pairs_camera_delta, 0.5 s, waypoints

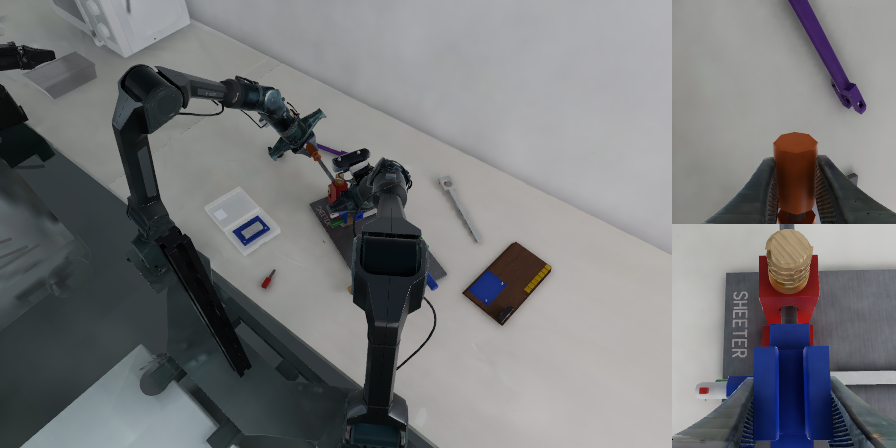R 41 -51 1019, -25 15 96, 88 -37 29, 34. L -66 -193 1140, 42 35 84, 77 -63 -13, 21. Camera 907, 0 -58 -81

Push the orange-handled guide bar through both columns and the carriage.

R: position x=+1 y=+0 z=+0 grip=-34 | L: position x=+15 y=+23 z=-16 rotation rx=-0.7 ry=-0.1 rz=-1.1 grip=-21
